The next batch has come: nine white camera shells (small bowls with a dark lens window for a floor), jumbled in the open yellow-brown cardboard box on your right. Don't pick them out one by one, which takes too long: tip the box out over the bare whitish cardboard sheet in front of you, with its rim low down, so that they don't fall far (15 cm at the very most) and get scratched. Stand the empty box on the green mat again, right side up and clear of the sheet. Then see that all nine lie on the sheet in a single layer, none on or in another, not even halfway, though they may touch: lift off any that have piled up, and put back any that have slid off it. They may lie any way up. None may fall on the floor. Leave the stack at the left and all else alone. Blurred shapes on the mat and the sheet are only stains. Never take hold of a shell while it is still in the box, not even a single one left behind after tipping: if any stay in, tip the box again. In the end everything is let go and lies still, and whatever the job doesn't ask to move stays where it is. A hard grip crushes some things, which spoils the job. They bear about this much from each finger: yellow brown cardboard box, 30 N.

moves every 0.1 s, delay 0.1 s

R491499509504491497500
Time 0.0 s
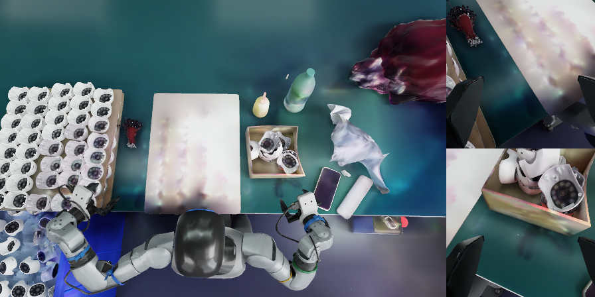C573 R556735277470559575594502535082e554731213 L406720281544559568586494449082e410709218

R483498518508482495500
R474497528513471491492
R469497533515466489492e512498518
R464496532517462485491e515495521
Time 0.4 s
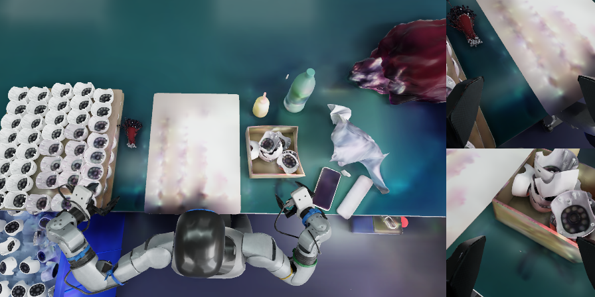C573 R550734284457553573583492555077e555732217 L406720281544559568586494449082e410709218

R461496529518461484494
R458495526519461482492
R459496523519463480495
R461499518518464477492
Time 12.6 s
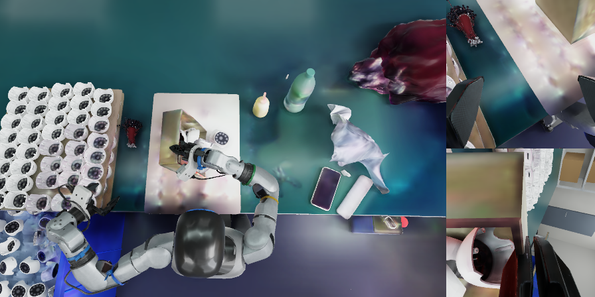C573 R454720315413535534465407509004e533719281 L406720281544559568586494449082e410709218

R516491496502500528497
R510492494502499527497
R506494493503498527497e500526481
R502494493503498528497e494525483
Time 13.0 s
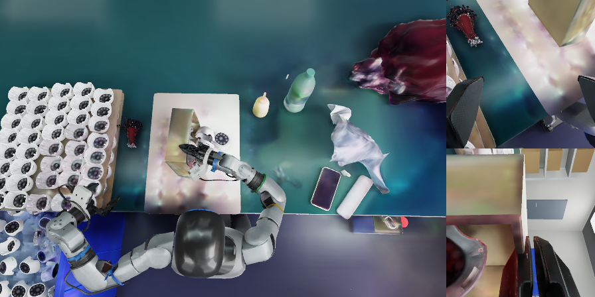C573 R461720316408507538496400509004e539728274 L406720281544559568586494449082e410709218

R500494494503498528497
R498497494503498527497
R496500492503497527497
R494501488502497528497
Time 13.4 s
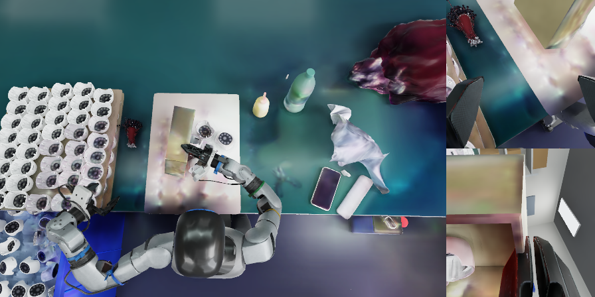C573 R463719317410479539526403506004e536735269 L406720281544559568586494449082e410709218

R492502485502497527497
R492503483502498527497
R493505482502499527497
R495508480502500526497
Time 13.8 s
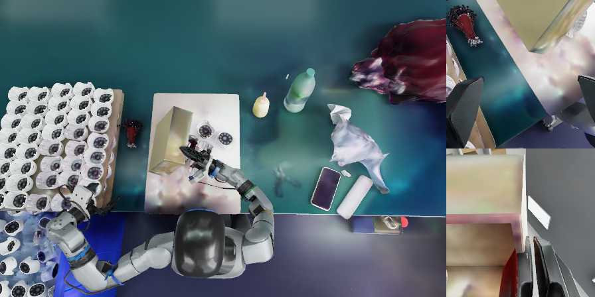C573 R461721315422452539554416503004e529739267 L406720281544559568586494449082e410709218

R497509478502501526497
R498510479502501523497
R496510479501500521497
R496506483501499513497
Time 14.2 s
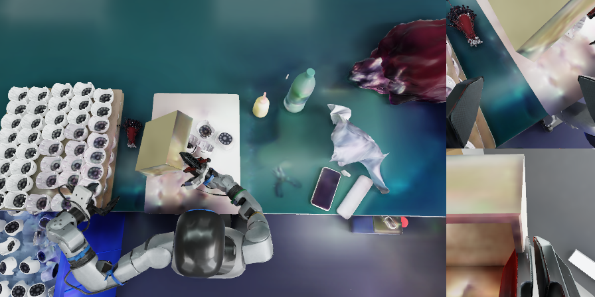C573 R462723312440431541575434498004e521741265 L406720281544559568586494449082e410709218

R495503486501497507497
R496499489501497504497
R494498490500496503497
R493497489500496503497
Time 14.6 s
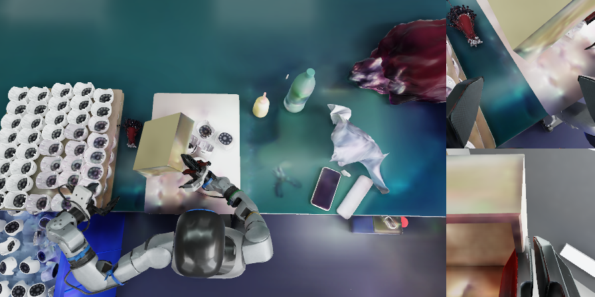C573 R462725311446427542579439496004e518741265 L406720281544559568586494449082e410709218

R493497489500496503497
R495498491500497502497
R498499495
R499499497
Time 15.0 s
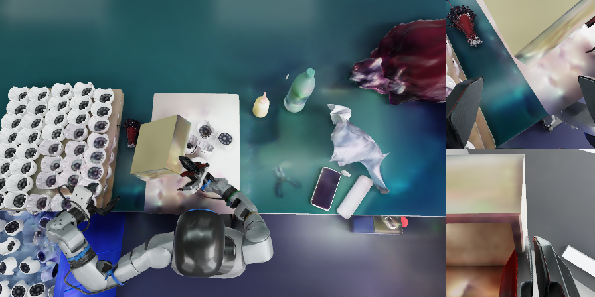C573 R461725308446426540580440498004e517742264 L406720281544559568586494449082e410709218

hold
hold
hold
hold
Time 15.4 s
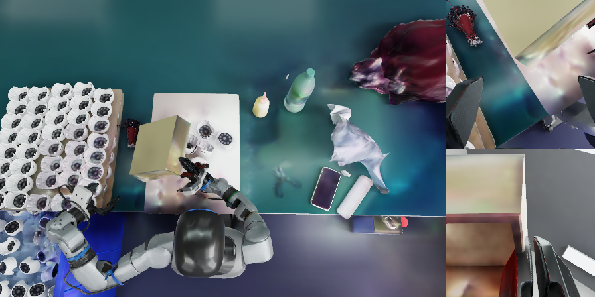C573 R461724308446426540581441499004e518742264 L406720281544559568586494449082e410709218

R491486504500499493497
R482472507499498485497
R475453512499497477497
R471441515498497473497
R468440512498497469497
